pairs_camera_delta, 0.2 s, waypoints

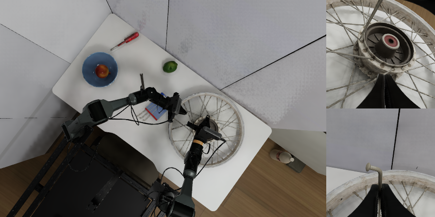R 219 46 1153, 38 -83 42, 91 41 -3, 2. L 109 21 1201, 80 40 45, -21 88 -41, 0. Camera 1371, 0 -5 -100

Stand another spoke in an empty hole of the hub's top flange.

R: position x=+0 y=+2 z=+5 rotation rx=-0.6 ry=-0.5 rz=+0.3 grip=-2 | L: position x=+0 y=+0 z=+0
